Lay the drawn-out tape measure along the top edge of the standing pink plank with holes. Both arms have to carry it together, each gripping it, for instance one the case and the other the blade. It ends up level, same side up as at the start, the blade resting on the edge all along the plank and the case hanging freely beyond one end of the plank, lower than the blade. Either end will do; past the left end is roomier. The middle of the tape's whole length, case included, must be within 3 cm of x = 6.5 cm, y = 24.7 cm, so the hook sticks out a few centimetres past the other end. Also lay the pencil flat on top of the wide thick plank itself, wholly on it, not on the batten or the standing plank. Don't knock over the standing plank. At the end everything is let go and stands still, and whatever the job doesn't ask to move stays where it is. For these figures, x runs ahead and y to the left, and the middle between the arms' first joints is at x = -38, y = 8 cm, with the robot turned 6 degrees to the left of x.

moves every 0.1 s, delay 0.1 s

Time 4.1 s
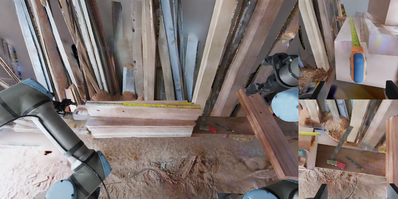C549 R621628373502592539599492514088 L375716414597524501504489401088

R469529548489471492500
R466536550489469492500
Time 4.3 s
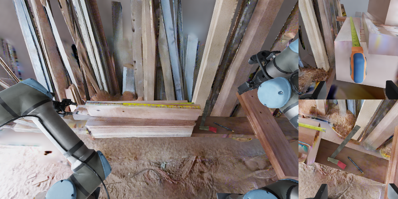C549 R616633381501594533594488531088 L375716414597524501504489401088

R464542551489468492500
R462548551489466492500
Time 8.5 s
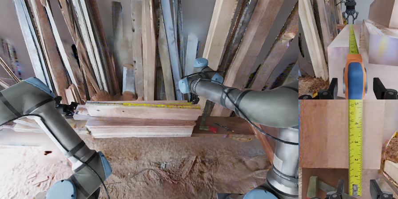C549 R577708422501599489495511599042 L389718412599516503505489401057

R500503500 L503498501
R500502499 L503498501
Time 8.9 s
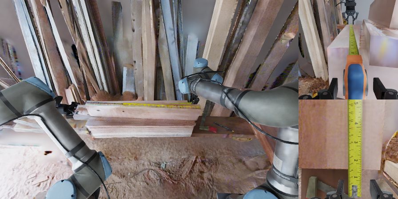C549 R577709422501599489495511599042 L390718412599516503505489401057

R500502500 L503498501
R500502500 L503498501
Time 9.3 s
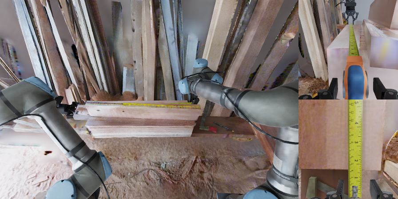C549 R577709422502599489495511599042 L391718412599516503505489401055

R499501500500500500460 L500499501500500500460
R499500500500500500475 L500499500500500500461
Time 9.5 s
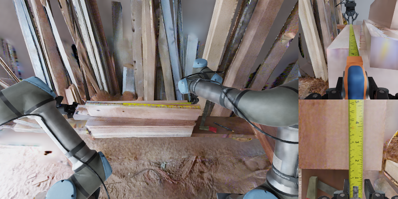C549 R577710422502599489495512599022 L391718412599516503505489401037

R499499500500500500481 L500499500500500500465
R500499500500500500481 L500499500500500500465
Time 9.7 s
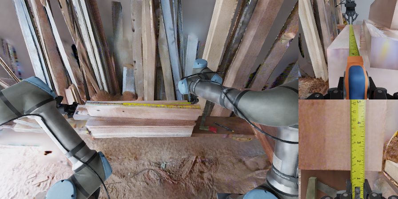C549 R577709422502599488495512599019 L391718412599516503505489401035

R500500500500500500481 L500499500500500500465
hold
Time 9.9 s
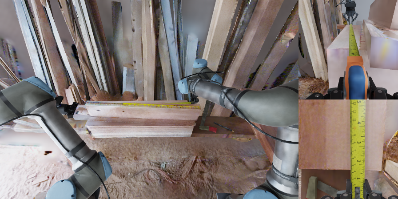C549 R577710422502599489495511599019 L391718412599516503505489401035

hold
hold
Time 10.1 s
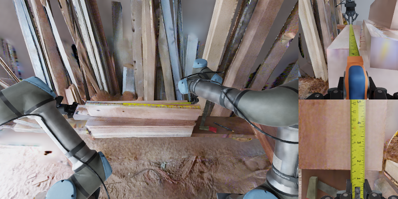C549 R577710422502599488495512599019 L391718412599516503505488401035

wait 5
R499500500 L500500502
R499499500 L500500504
R500497500500501500490 L500499510500502500490
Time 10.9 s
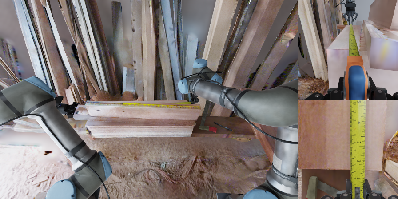C549 R577709422502599488495512599019 L391717412599516503505489401035

R500496500500502500490 L500500513
R500495501 L500500516500503499490
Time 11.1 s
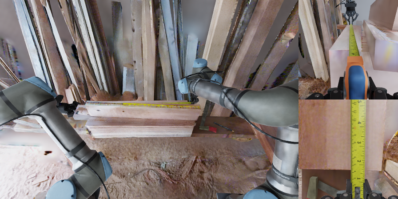C549 R577709422502599488496512599019 L391717415599516502504489401035

R500495501501503500490 L501501515
R500495501 L501501515500502499490
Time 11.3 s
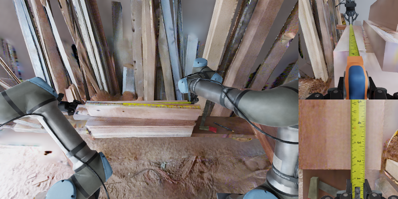C549 R577708422502599488497512599019 L390716417599516501503489401035

R500495500500503499490 L501501515500502499490
R500496500 L501501516500503499490
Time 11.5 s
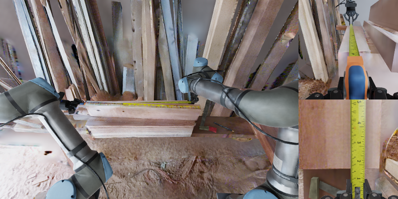C549 R577707422502599489499511599019 L390716419599515500502489401035

R500495501500502499490 L501501515
R501494500501502499490 L502499514500502500490
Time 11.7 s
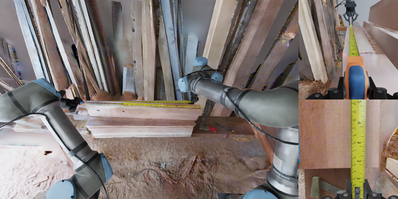C549 R577707422502599488500512599019 L391716423599515498499489401035

R501491500501503499490 L502497514500502499490
R501491499 L502496513500503499490
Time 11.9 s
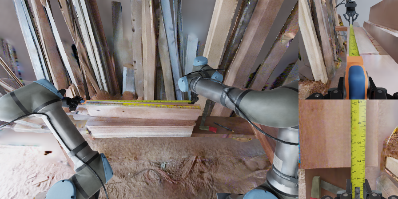C549 R577705423503599489502511599019 L391715426599515497498489401035

R502483496501502500490 L503487511501503499490
R503473494502502500490 L504477509501503500490
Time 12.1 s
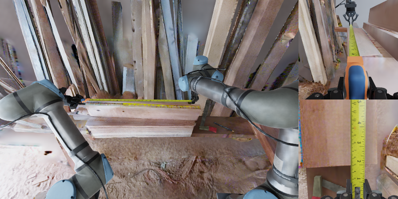C549 R577704422503599489503511599019 L391714427599514495497489401035

R505460489503503500490 L507462505502502500490
R507455485503503500490 L508452502503502500490
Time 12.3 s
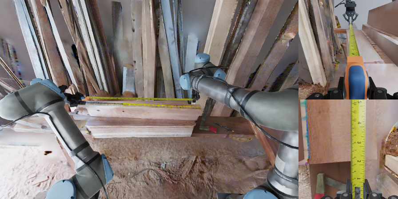C549 R578698421503600490505509599019 L392710429599514494495490401035

R507452479503502500490 L508449492504502500490
R506455475503501500490 L507452484504502500490
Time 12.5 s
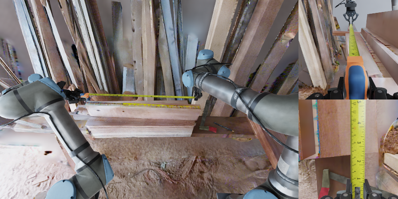C549 R579690418502600492507507600019 L393700429599514493494492400035

R505461467 L506458470503501501490
R504465462503500500490 L505461463
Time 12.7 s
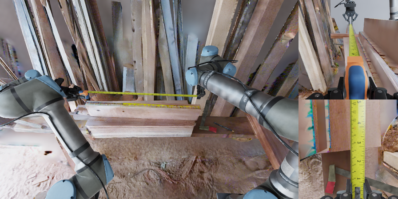C549 R580681413502600494507506600019 L394692425599514492493495400035

R503468458 L504466456502499501490
R503469457503499501490 L503466454
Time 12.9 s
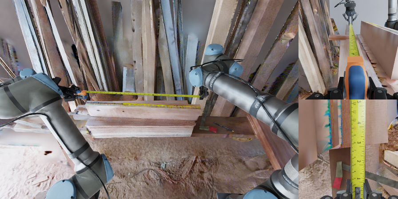C549 R581675406502600496507504600019 L395685418599515493493496400035

R502470456 L503468453503499500490
R503471456502499501490 L503468453
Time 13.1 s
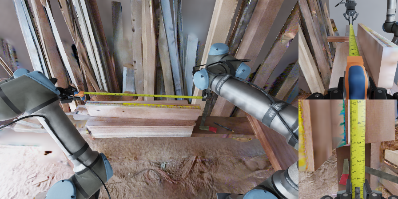C549 R582668396502600498506502600019 L396677407599515494494497400035

R502474461 L503472458
R502478466502499500490 L503475463501500500490
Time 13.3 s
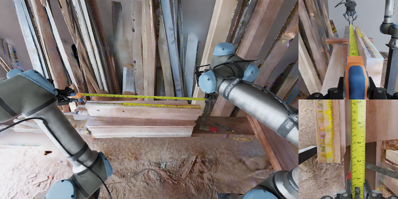C549 R583663388501600498506502600019 L397672399599515494494498400035

R501485477 L502483475
R501490484 L501488483
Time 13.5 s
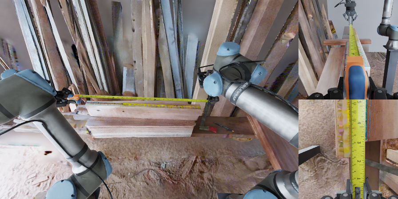C549 R583660385502600499506501600019 L397669395599516494494499400035

R500496493 L500495492
R500499497 L500497496
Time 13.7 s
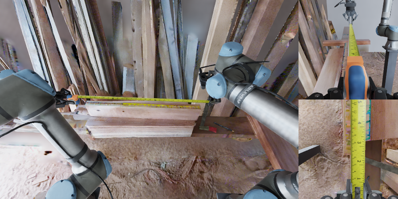C549 R583658382502600500505500600019 L397667392599516494494499400035

hold
hold
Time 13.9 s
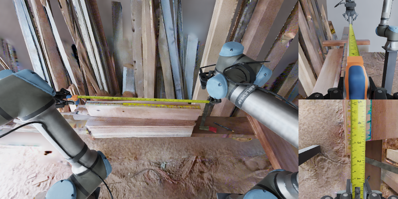C549 R583658382502600500505500600019 L397666392599516494494499400035

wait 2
R500505499 L500505500
R499508499 L500509500
R499511499 L500513500
R500509499 L500512500
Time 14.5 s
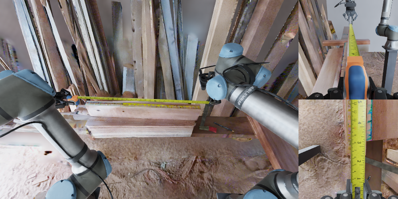C549 R583660382502600500505500600019 L397669392599516494494500400035

R500509499 L501510500
R500508499 L501509500
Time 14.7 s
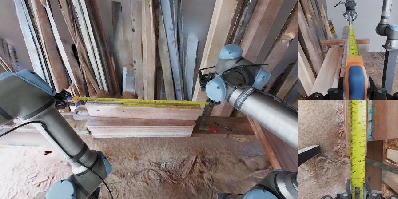C549 R583661381502600500505500600019 L397670392599516494494500400035

R500508500 L500509500
R499507500 L500509500
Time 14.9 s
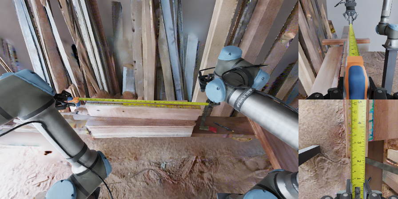C549 R583662381502600500505500600019 L397672392599516494494500400035

R499507500 L500508500
R500506499 L500507500
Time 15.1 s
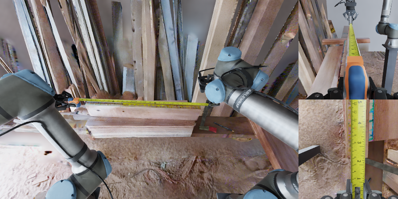C549 R583663381502600500505500600019 L397673392599516494494500400035

R500505500 L500506500
R500505500 L500505500
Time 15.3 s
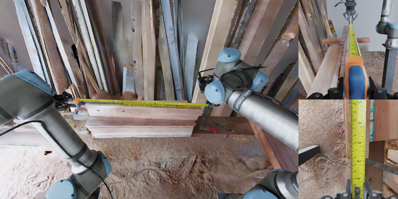C549 R583664381502600500505500600019 L397673392599516494494500400035

R500505500 L500505500
R500505499500501499490 L501505500
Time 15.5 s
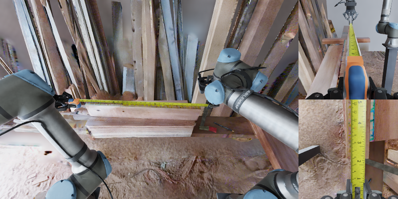C549 R583665381501600500505500600019 L397674392599516494494500400035

R500504499 L501506500
R500504500 L501505500
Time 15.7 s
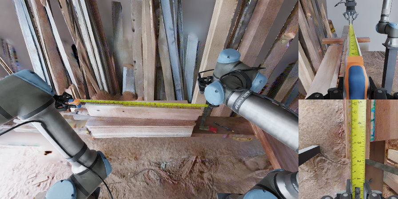C549 R583665381502600500506500600019 L397675392599516494494500400035

R500503500 L500504500
R500504500 L500504500
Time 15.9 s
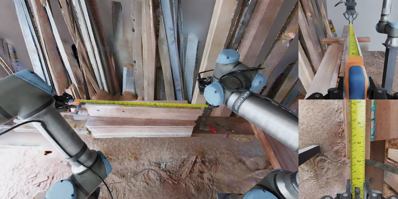C549 R583666381502600500506500600019 L397675392599516494494500400035

R500504500 L500504500
R500504500 L500505500
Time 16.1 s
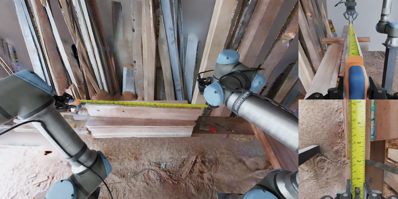C549 R583666381502600500506500600019 L397676392599516494494500400035

R500504500 L500505500500500499490
R500504499 L501505499
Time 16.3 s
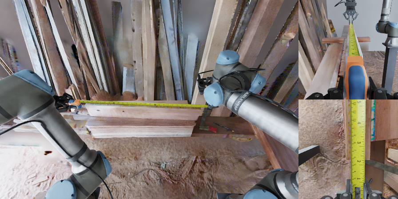C549 R583667381502600500506500600019 L397676392599516494494500400035

R500504499 L501504500
R500503500 L500504500
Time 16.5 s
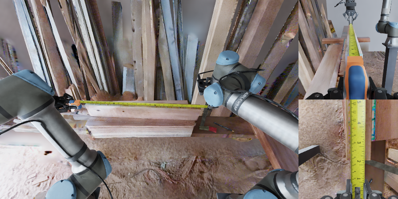C549 R583667381502600500506500600019 L397677392599515494494500400035

R499503500 L500504500
R499503500 L500503500
